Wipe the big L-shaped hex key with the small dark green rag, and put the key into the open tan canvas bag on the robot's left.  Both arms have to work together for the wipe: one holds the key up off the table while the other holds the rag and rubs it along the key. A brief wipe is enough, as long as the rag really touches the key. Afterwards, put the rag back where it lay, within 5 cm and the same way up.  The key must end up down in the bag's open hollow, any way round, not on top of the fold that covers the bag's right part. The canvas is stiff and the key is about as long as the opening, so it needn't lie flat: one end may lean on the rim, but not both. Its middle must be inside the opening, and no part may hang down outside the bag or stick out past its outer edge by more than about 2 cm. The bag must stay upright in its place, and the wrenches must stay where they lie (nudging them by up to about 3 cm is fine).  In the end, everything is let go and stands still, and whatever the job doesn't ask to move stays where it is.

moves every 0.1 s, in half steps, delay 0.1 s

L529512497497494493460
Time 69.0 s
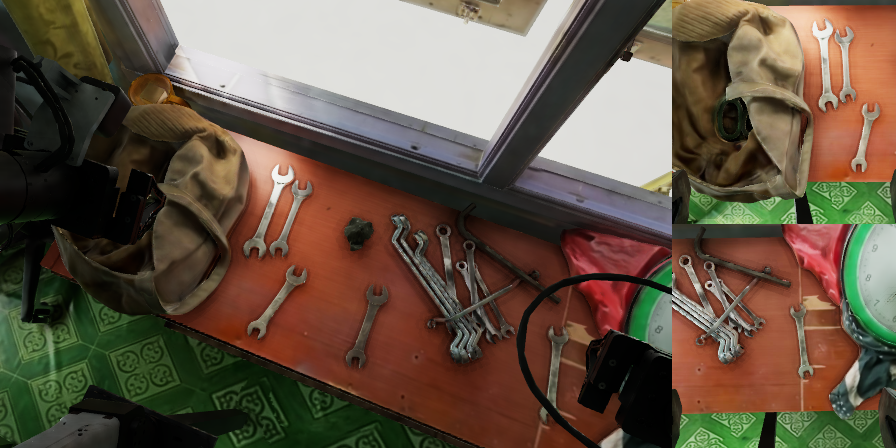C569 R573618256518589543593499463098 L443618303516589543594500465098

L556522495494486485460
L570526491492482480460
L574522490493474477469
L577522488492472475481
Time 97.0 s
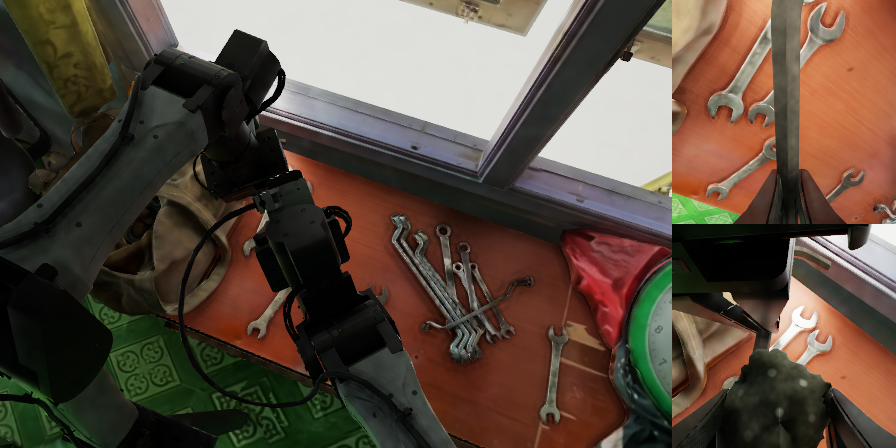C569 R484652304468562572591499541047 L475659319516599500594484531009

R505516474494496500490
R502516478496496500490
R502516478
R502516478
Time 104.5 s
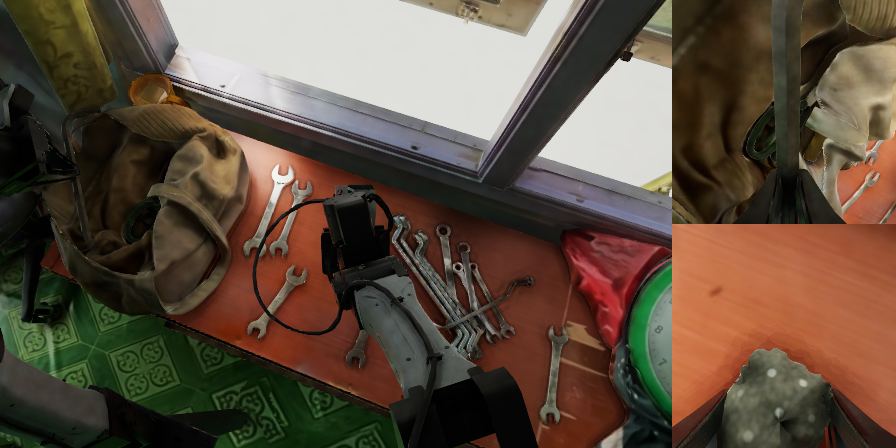C569 R507693313495584554600502506047 L408654325536590523586458529010

R523496519506508493490 L501524497493504494491
R523496519506508493490 L501524497493504494491
R525496518506508493490 L501524497493504492491
R523496519506508493490 L501524497493504492491
R523496519504508494490 L501524497493504494491
R523496519505508496490 L502524499493504494491
R523494519507508495490 L502524499493502492491
R523494519507508495490 L501524497493502492491
R523496519504508494490 L504524499493504492491
R524496516504508494490 L504524499493504492491
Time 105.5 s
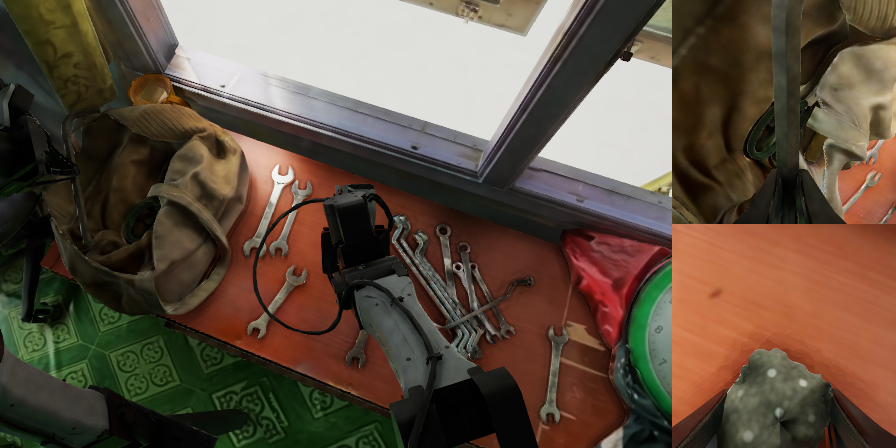C569 R507693313495584554600502506047 L408654324536590523586458528009

R525496518504508494490 L502524499493504492491
R525496518504508494490 L502524499493504494491
R523494519504508494490 L502524499493502494491
R523494519504508494490 L502524499493502492491
R523494519504508494490 L504524499493502492491
R523494519504508494490 L504524499493502492491
R523494519504508494490 L504524499493502492491
R520494518505508496490 L504524499493502492491
R514494514505506496490 L504524499491502493491
R508494510 L501522497493502494491
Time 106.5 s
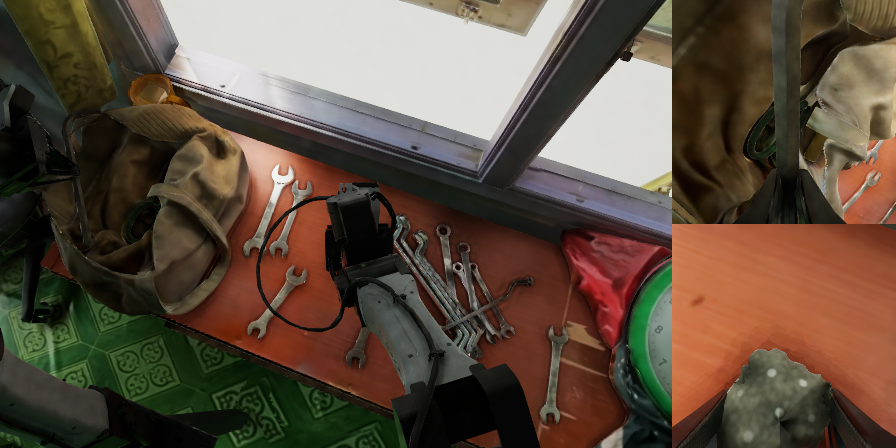C569 R509693314498584554600500503047 L408656325537590522586457529009

R504494509 L500514500
R501494508 L502506499
R501494508 L501506497
R501494508503502501521 L500526500491502495491
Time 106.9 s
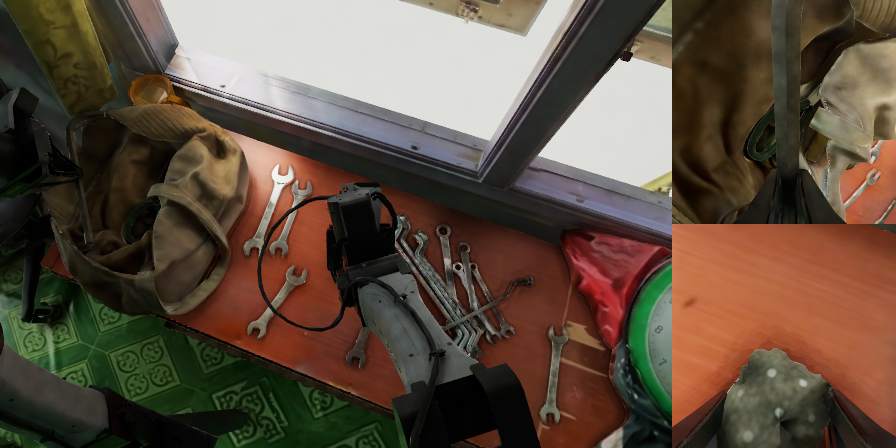C569 R510693314499584555600500503047 L408657325538590521586457529009

R501494508503500501521 L499544503486504493491
R499494509503500501518 L497560508483504494491
R499492509 L497566508483504494491
R498466501 L497562508483504496491
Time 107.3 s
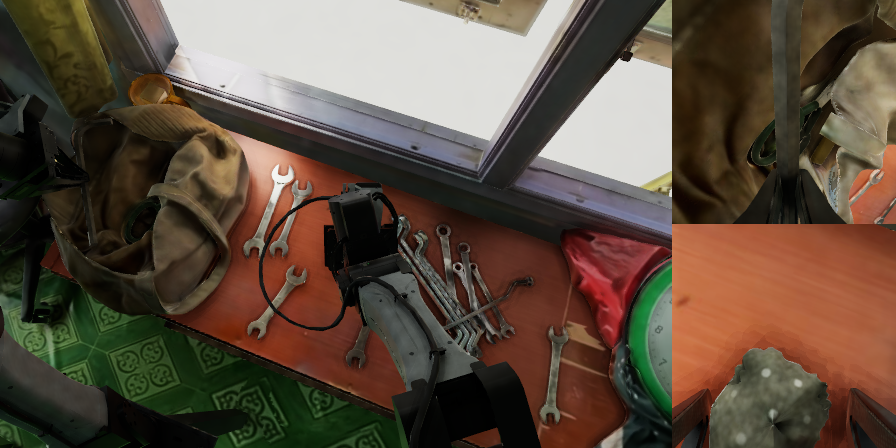C569 R510694314499584554600500502067 L407664325542590514584456532009

R498442494 L497560508483504496491
R504416488 L496554506484504498491
R508388488510500503500 L493548505484504498491
R506376498517500504500 L493538505485504500491
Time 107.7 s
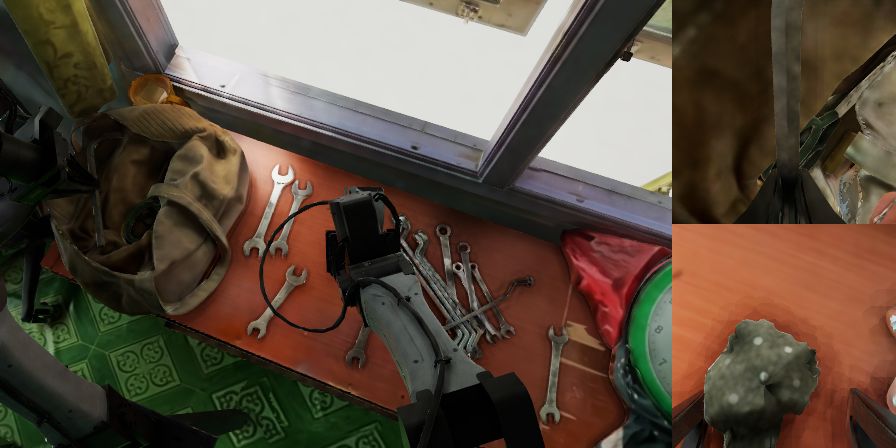C569 R512690310501587549600498502067 L406672327544589508583456535009

R513372499517500504500 L497538499487504501491
R520378496514498503500 L500538496490504502491
R523382499514498503500 L500544494490502502491
R513398506517496504500 L501544493489502500491
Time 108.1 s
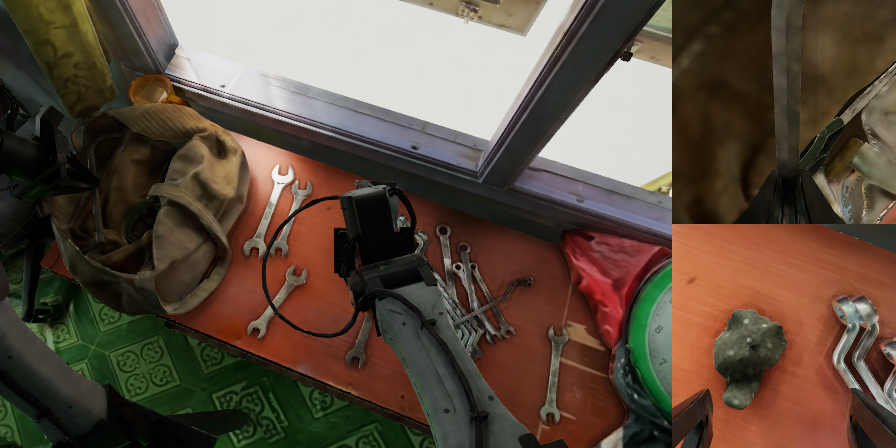C569 R516677307502587550600498499067 L406672328545589507583456535009

R507406506517494504500 L503542490487502501491
R504416500512492504500 L504540488487502499491
R505418502512494504500 L504540488487502501491
R502418506515494505500 L504540488487502501491
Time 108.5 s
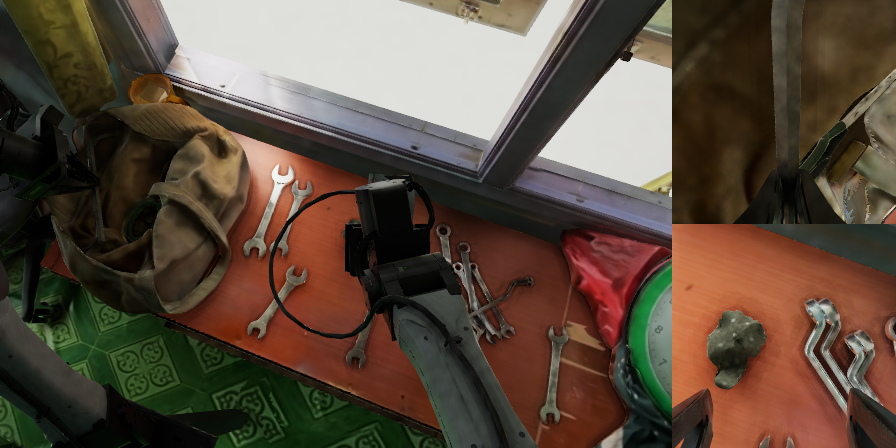C569 R519671305502586550600498499067 L405673329544589507583456535009

R499424507515492505500 L504540488487502499491
R498430505513492506500 L504540488487502499491
R498434505512492504500 L504540488487502501491
R498434505512494504500 L504540488487502501491
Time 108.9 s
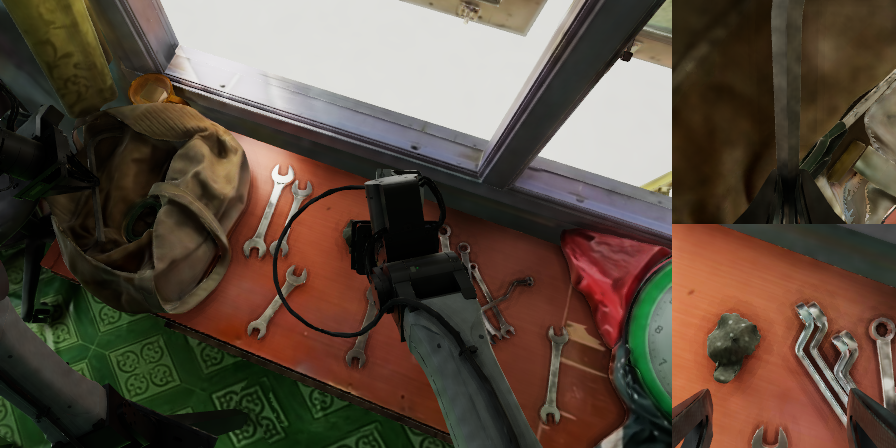C569 R521667305502586550600498499067 L405673329544589507583456535009

R497432503514494503500 L504540488487502499491
R498432505515494505500 L504540488487502499491
R496438506515494505500 L504540488487502501491
R494444507515494505500 L504538488487502501491
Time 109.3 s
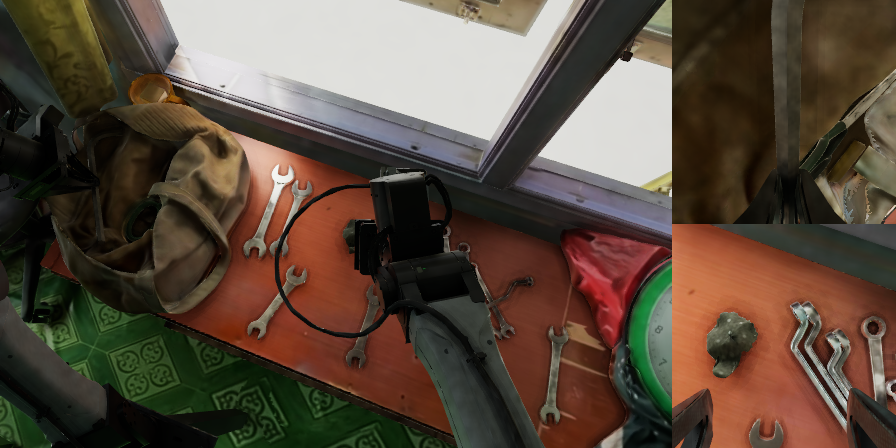C569 R522664304502586551600498499067 L405673329544589507583456535009

R491450506512494504500 L504538488487502499491
R491452506512492504500 L504540488487502499491
R492452507512494504500 L504538488487502501491
R490452508512494504500 L504538488487502501491
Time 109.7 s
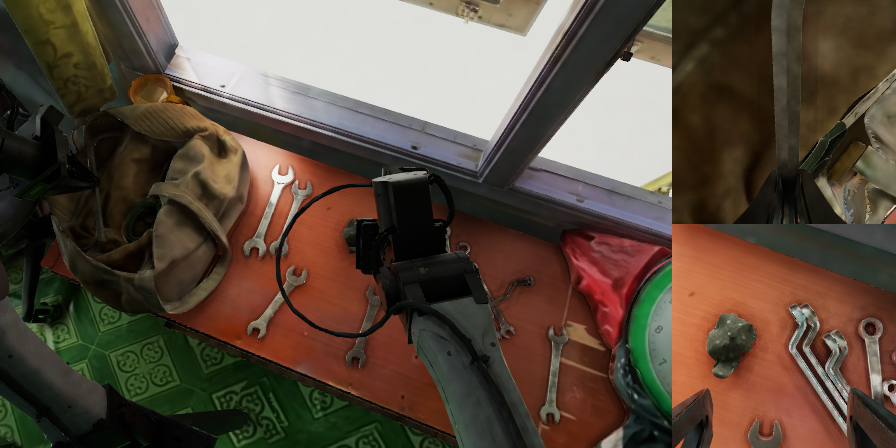C569 R522664304502586551600498499067 L405673329544589507583456535009

R492452507512494504500 L504540488487502501491
R490452506512494504500 L504540488487502499491
R491454506512494504500 L504538488487502501491
R491452506512494504500 L504538488487502501491
R491452506512494504500 L504538488487502501491
R491452506512494504500 L504540488487502501491
R491454506512494504500 L504538488487502501491
R491454506512494504500 L505536485487502499491
R491458506510494503500 L508528488488502498491
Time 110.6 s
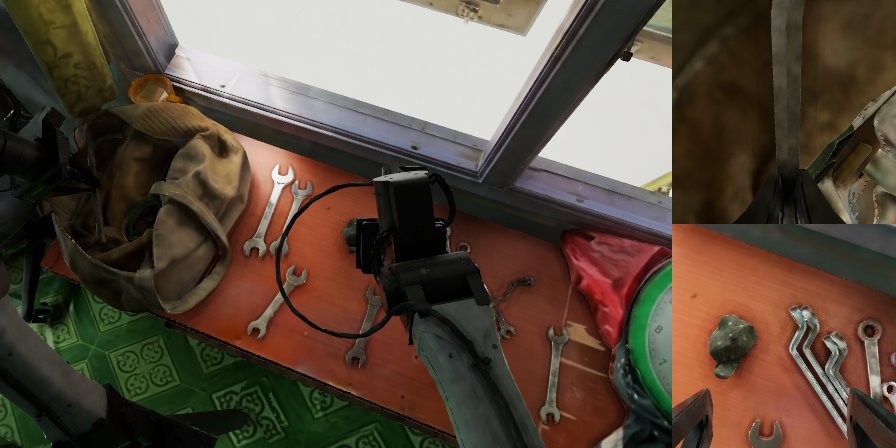C569 R522662305501585553600499500067 L405675328544590506583457536009

R493466505508496503500 L509524490490502497491
R493470505508496503500 L509522490491502499491
R493472505508496503500 L512520491493502499491
R493472505507496501500 L512520491493502499491
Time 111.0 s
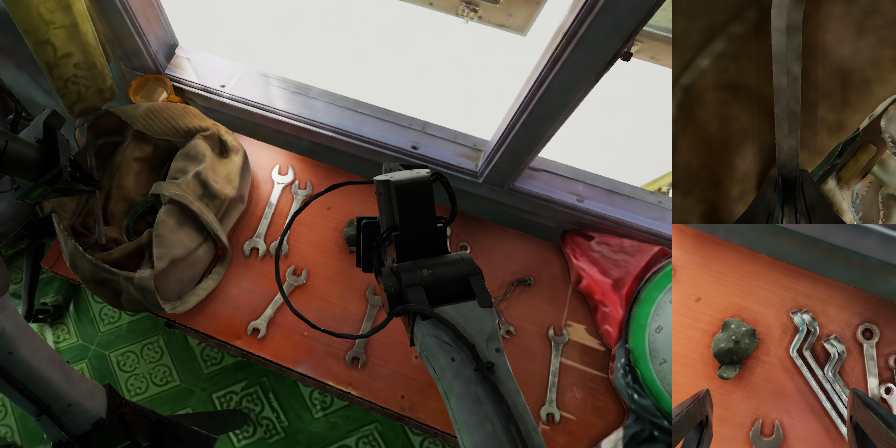C569 R521661305501585553600499500067 L405676328544590505583458537009

R493472505507496501500 L512520491493502499491
R495472504507496501500 L512520491493502499491
R493472505507496501500 L512520491493502499491
R493474505508496503500 L512520491493502499491
R493472505508496503500 L510518492493502499491
R493474505507496501500 L510516492493504499491
R495472504507496501500 L510516492495504498491
R495474504507496501500 L510516492495504498521
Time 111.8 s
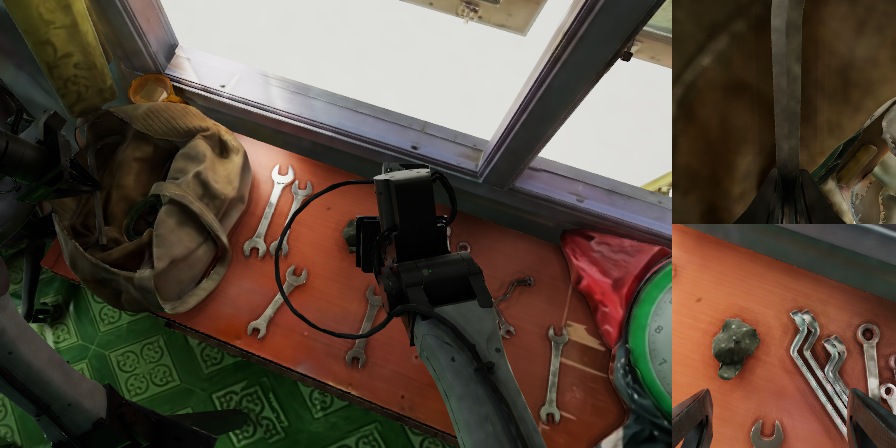C569 R521661305501585553600499500067 L405676328544590505583458537009

R493474505507496501500 L510516492495504498521
R493474505508496503500 L509514494495504498515
R493474505508496503500 L503506497
R493474505507496501500
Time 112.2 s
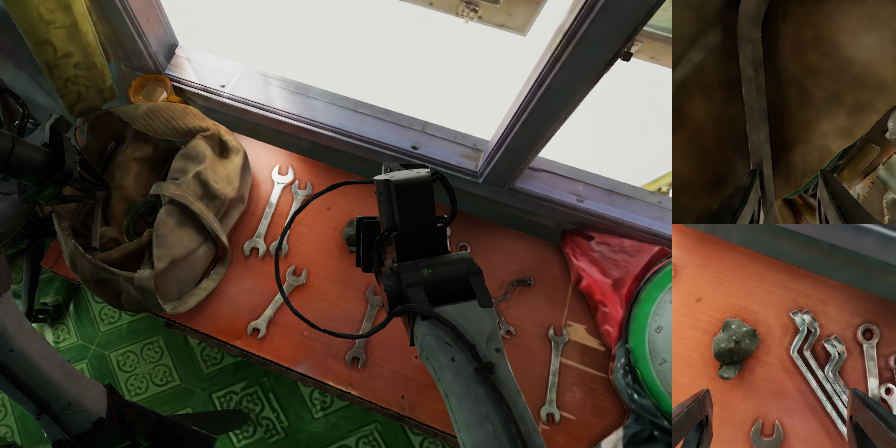C569 R521661305501585553600499500067 L406677327545589503582458537029

R495474504507496501500
R495474504507496501500
R493474505507496501500
R493474505508496503500 L497478497
R493474505508496503500 L490452497
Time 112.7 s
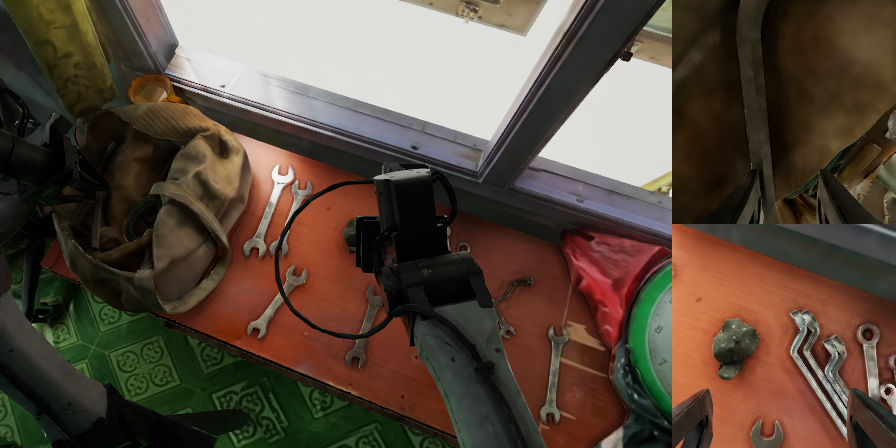C569 R521661305501585553600499500067 L406677327545589502583458537029

R493474505508496503500 L488414492508502503500
R495474504507496501500 L483388496521500509500
R495474504507496501500 L493368481538500513500
R495476504507498501500 L498344475555498519500
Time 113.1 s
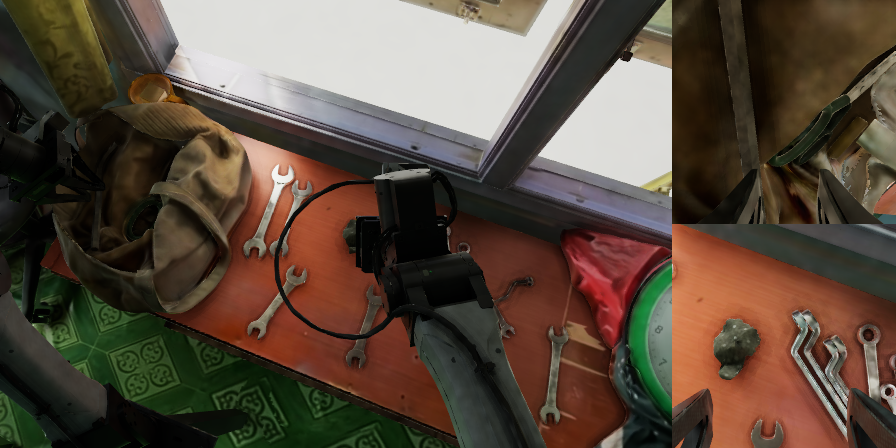C569 R521661305501585553600499501067 L407668324545589501583457535029

R495478504507498501500 L509336458561496519500
R495478504507498501500 L517348452558496516500
R495478504507498501500 L514402464537498507500
R495478504507498501500 L506448483522498502500
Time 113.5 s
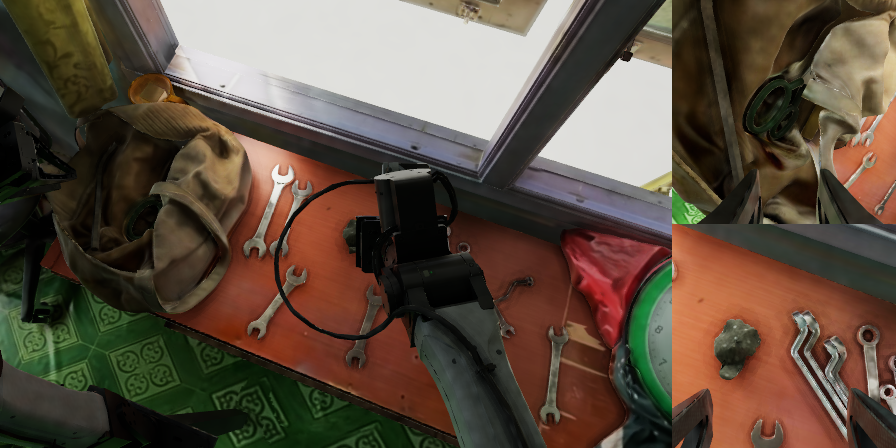C569 R521660305501585553600499501067 L409645318536589528588457523029

R495480504505498502500 L500482494510498498500
R495480504505498502500 L496488495506498498500
R495480504505498502500 L494482496506498500500
R495478504507498501500 L494482496506496500500
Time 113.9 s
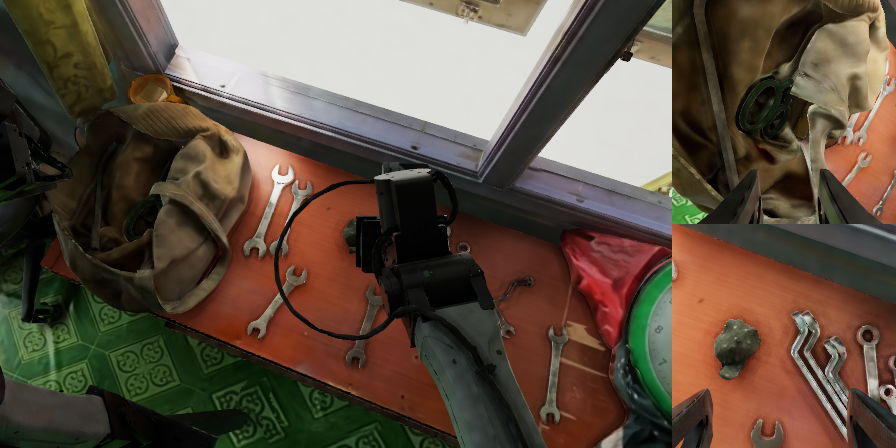C569 R521660305501585553600499501067 L410645318537588528587457521029

R495478504507498501500 L494482496506496500500
R495482504505498502500 L494482496506496500500
R495484504 L494482496506496500500
R495486504 L494482496506496500500
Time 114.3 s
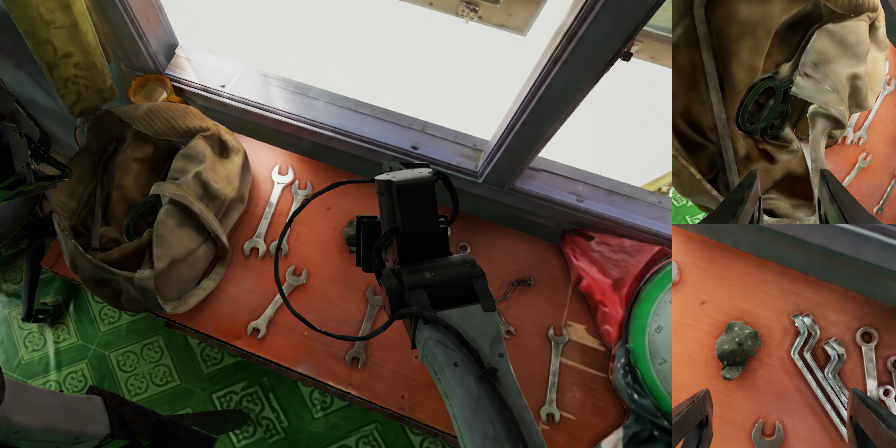C569 R521659305500584554600499501067 L410645318537588528587457521029

R497488503 L494482496506496500500
R497488503 L497482497506498500500
R497488503 L501484497507498501500
R497488503 L501486497
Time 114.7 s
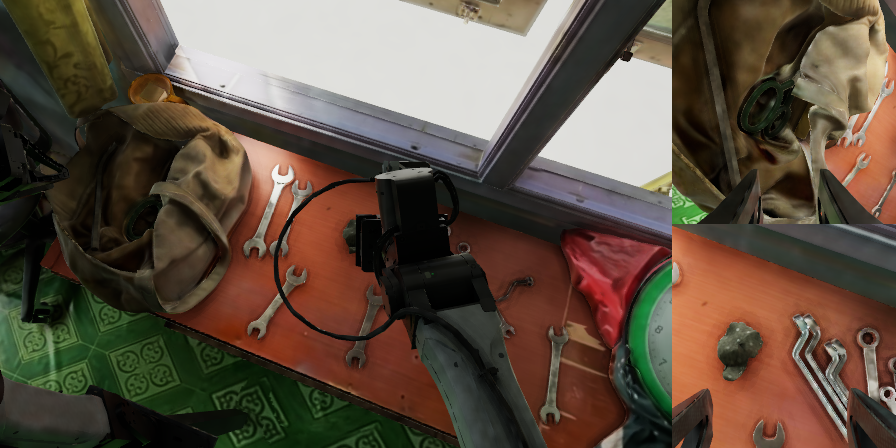C569 R521659305500584554600500501067 L409644318537588530587456522029

R497488503 L501488497
R497488503 L501492497
R499490503 L501494497
R499492503 L501494497
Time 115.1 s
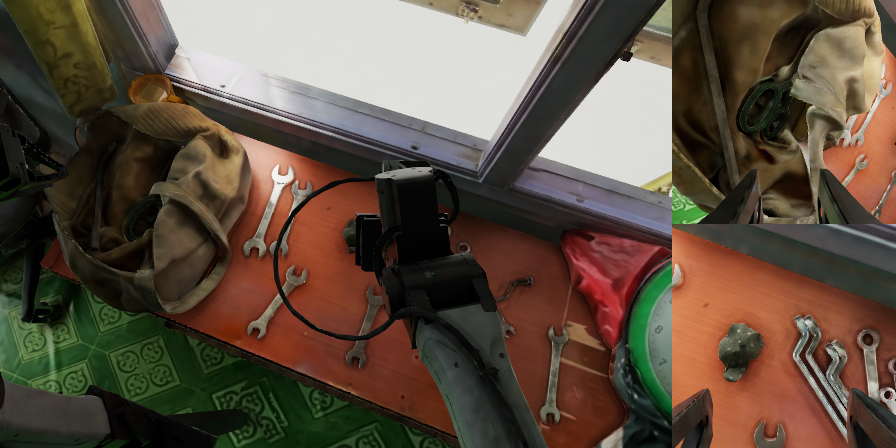C569 R521659305500584555600500501067 L409644318537588531587456522029

R499494503 L501494497
R501496502 L499492498
L500494500
L500494500
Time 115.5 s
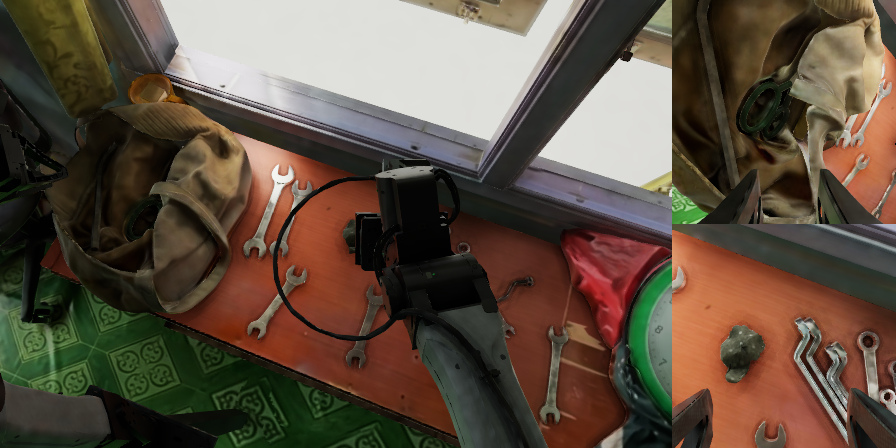C569 R521658305499583555600500501067 L409643317537588531587456522029

L500494500
L500494500
L500496500
L500494500
L500496500
L500496500
L500496500
L500496500
L500496500
L500496500
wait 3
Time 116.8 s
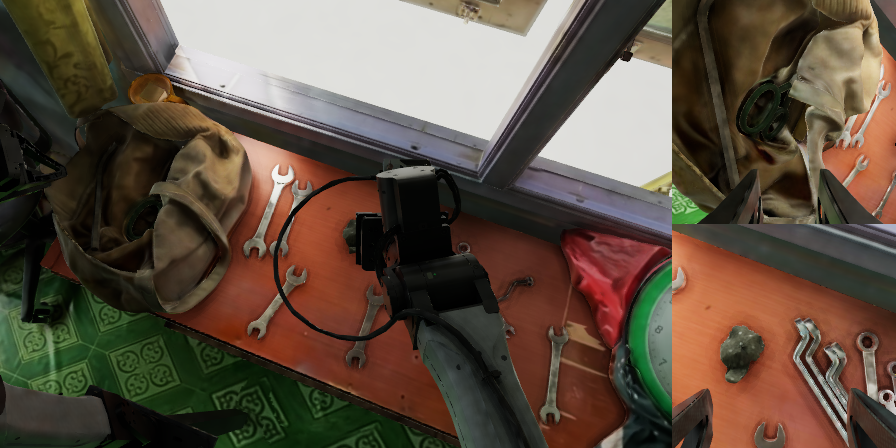C569 R521658305499583555600500501067 L409643317536588532587456521029

done
